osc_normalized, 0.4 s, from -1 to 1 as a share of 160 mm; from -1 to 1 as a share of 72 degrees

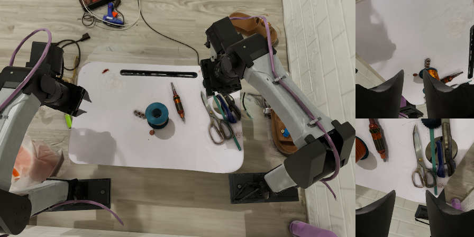R 283 -142 156, 11 15 -98, 18 -97 -13, 48. L 259 253 147, 13 2 -99, 90 -42 11, 30. Camera 54 -8 874, 21 -2 -98, -4 -100 2

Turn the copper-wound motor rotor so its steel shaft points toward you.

[0.007, 0.220, -0.183, 0.007, 0.053, 0.031, 0.02, 0.000, 0.231, 0.157, 0.005, -0.029, -0.001, 0.29]
